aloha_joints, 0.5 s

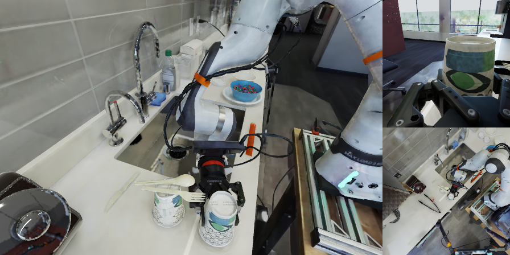R joints -14 46 26 -127 66 106 14, 321 347 77, -42 91 -3, 91 42 0, 73. Camera 326 568 500, 27 -75 -61, -93 -38 5
[-0.238, 0.806, 0.453, -2.221, 1.155, 1.850, 0.251, 0.83]

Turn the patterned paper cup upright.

[-0.269, 0.779, 0.410, -2.251, 1.098, 1.804, 0.235, 0.83]
